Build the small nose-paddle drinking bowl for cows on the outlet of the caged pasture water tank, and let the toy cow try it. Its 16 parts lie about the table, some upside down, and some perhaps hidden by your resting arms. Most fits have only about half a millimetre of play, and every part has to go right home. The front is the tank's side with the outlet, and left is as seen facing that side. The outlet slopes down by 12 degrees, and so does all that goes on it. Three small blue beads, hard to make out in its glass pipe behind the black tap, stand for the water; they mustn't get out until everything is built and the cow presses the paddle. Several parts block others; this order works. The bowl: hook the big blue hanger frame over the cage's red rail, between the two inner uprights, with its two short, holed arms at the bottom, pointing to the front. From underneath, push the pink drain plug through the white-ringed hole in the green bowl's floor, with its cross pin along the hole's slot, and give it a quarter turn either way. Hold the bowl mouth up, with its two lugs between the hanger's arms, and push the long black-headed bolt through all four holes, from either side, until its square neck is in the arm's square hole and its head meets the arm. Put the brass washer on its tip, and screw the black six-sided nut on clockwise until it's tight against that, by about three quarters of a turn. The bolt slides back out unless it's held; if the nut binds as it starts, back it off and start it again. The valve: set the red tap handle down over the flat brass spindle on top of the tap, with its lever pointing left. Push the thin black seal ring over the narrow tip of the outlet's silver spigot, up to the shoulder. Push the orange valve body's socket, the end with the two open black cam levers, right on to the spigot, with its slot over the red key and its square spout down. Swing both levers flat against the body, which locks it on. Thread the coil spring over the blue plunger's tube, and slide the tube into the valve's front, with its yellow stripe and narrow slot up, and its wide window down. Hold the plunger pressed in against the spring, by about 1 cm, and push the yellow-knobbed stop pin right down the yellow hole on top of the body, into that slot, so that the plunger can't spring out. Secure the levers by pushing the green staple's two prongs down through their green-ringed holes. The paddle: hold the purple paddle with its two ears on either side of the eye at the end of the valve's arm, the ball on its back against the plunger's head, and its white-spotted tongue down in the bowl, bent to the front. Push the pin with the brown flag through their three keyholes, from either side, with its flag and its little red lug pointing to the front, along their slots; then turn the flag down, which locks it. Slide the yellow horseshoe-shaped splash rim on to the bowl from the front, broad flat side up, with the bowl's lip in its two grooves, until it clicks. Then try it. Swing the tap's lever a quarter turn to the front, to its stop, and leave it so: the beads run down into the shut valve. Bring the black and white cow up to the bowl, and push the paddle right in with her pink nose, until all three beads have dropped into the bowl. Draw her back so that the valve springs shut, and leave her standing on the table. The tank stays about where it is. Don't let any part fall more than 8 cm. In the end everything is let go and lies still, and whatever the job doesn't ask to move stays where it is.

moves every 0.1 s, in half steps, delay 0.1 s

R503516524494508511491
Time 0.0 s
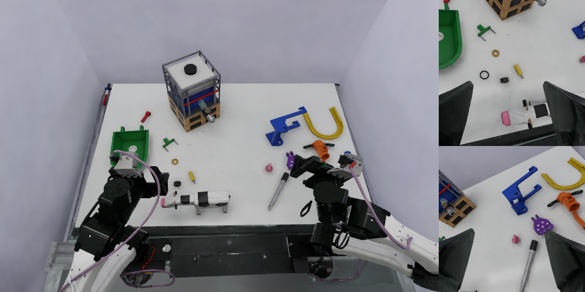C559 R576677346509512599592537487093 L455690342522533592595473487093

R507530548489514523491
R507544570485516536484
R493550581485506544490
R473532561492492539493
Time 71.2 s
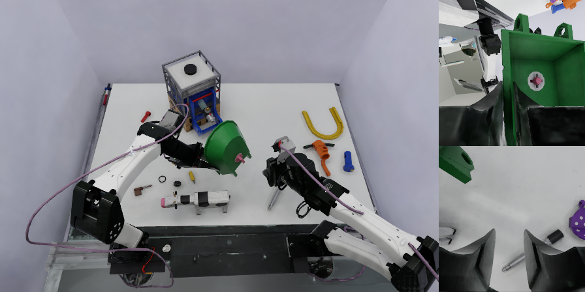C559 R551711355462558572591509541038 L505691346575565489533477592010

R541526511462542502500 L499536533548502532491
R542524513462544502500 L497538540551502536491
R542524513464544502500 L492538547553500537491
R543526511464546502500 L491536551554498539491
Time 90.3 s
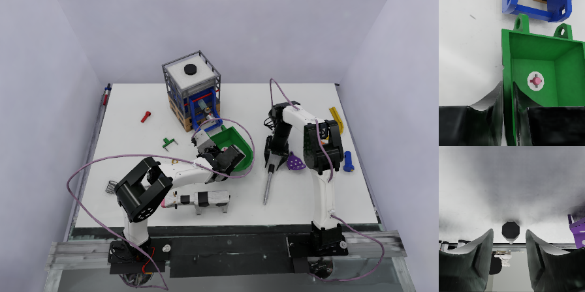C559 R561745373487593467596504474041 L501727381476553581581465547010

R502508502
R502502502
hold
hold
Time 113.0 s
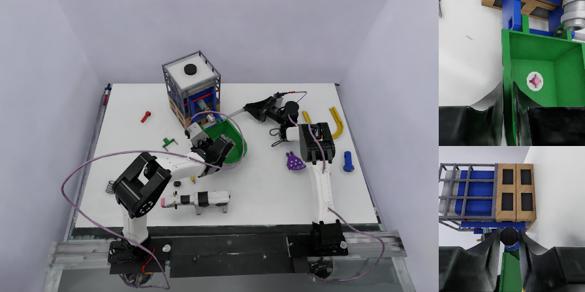C559 R539730443420498560500600503022 L496729390477552582580461546010

R489510496 L495504497
R489510496 L495504497
R491510498 L498502498
R493508497
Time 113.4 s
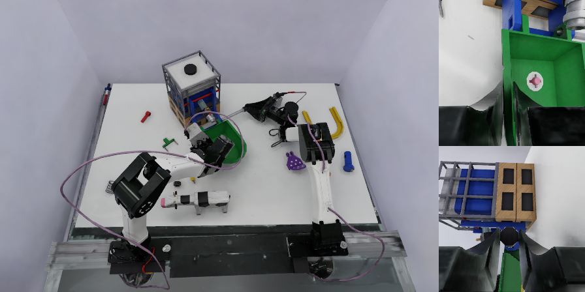C559 R538730442420497559500600504022 L495729390477552582580462546010

R500506502
R509506504
R511506506
R509504504
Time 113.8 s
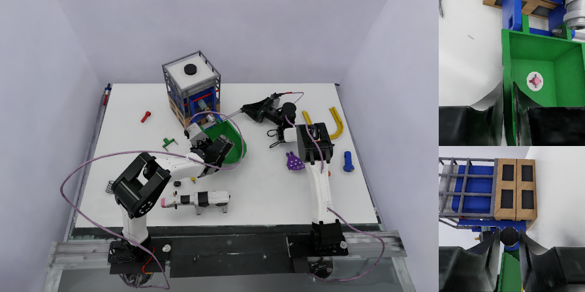C559 R536730442419497559499600504022 L495729390478552582580462546010

R507504503
R507502503
R507502503
R505502503
R505502503
R505502503
R500504498493502495490 L498498500
R493504495486502491490
R490500494500502498490 L504496499
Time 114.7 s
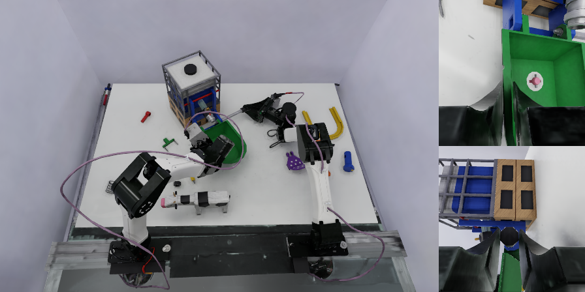C559 R537731442419498559499600502022 L495729390478552582580462546010

R488496492516500507490 L507496496502500500491
R486496493508500498490 L509496496
R484500493490500490490 L506498499
R482500492499502496490 L504498499
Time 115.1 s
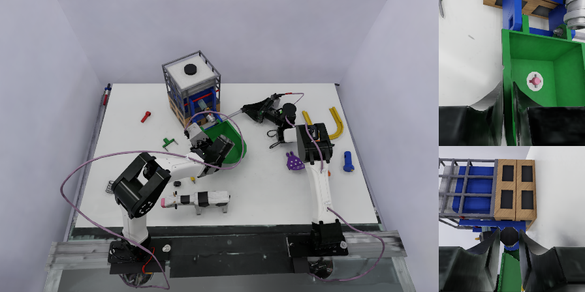C559 R537731442419497559498600503022 L495729390477553582580462546010

R483498489515502505490 L504500499
R485496489508502498490 L502500502
R483500487491500488490 L498500502
R481502488497498495490 L499498504
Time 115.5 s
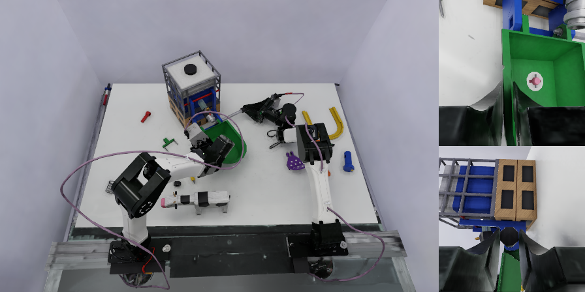C559 R537731442419496559498600504022 L495729390477553582580462546010

R479500486511498506490 L499498504
R479498486504500499490 L501498504
R479502486488502492490 L502496502
R477502487490500492490 L502498500
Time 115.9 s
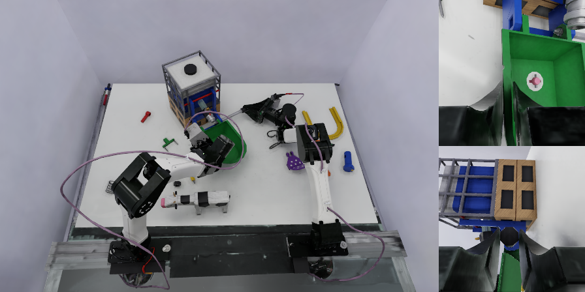C559 R537731442419496559498600503022 L495729390477553582580462546010

R476500485499500496490 L502500498
R477496487508498498490
R477496487508498498490
R479496486506498499490
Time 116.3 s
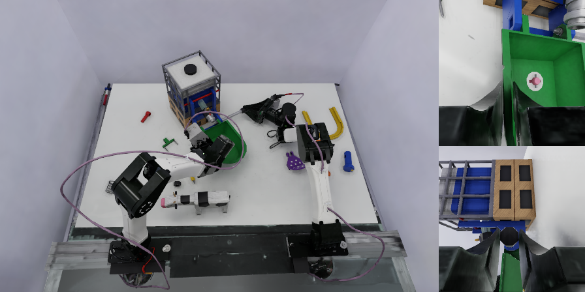C559 R536731442419498559499600501022 L495729390477553582580462546010

R481498488
R483498489
R483498489
R483498489
R486500491
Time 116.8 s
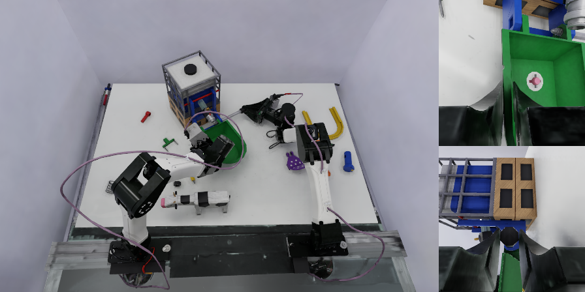C559 R535731441419497559498600503022 L495729390477552582580462546010

R490500494
R495500495
hold
hold
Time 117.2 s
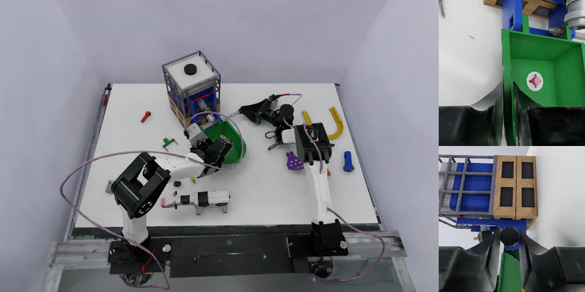C559 R534731440419496559498600503022 L495729390477552582580462546010

hold
hold
hold
R489500496 L500498502
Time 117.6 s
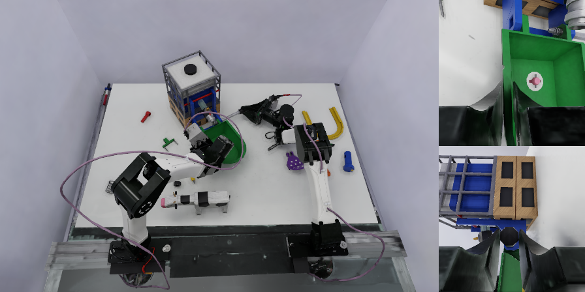C559 R534731440420497559498600503022 L495729390477552582580462546010

R479500490 L498498502
R470500484
R465500481
R465502481
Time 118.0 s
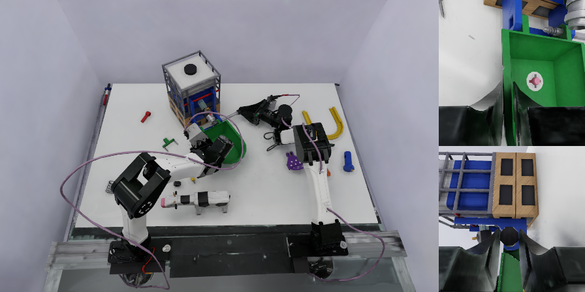C559 R530731438419498559499600503022 L495729390477552582580462546010

R467502481
R474502483500504502490
R477502487
R481502490
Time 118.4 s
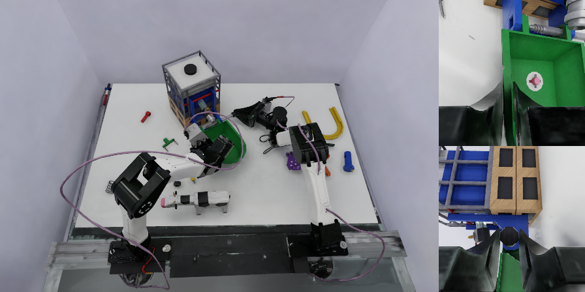C559 R525731435419498559500600503022 L495729390477552582580462546010

R484502491
R490502494493502497490 L498498502
R495504497486502491490 L498498502
R496502499500500502490 L502496502
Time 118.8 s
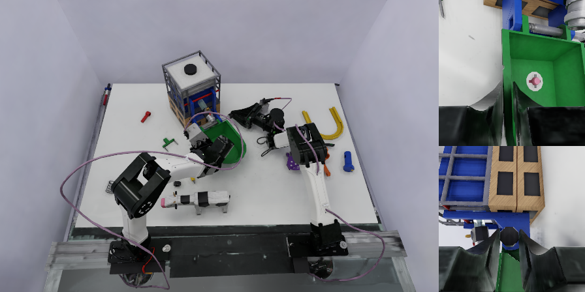C559 R523730433419499559501600503022 L495729390477552582580461546010

R496502499515498513490 L508496498
R498504500502500510490 L510496498500502498491
R496506501486502501490 L510498498
R496504499495502505490 L508498498
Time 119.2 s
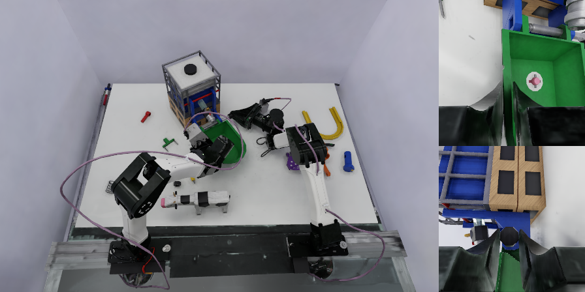C559 R522730433420498559501600505022 L495729390477552582580461546010

R493502497511502512490 L508500498
R491502496501500504490 L506500501
R489506494487498495490 L503500503
R489506494495496503490 L503500503
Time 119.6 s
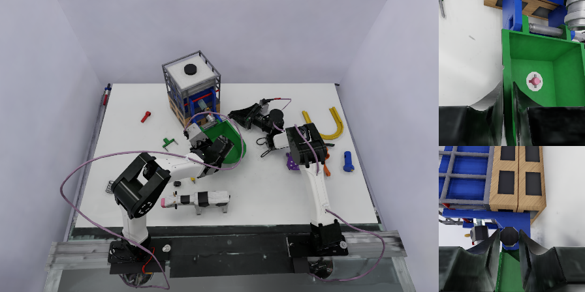C559 R522730433420498560501600505022 L495729390477552582580462546010

R486504493511496512490 L503498503
R487504495500498508490 L507498503
R484506493484500500490 L506496501
R484506493488498501490 L508498498500502500491
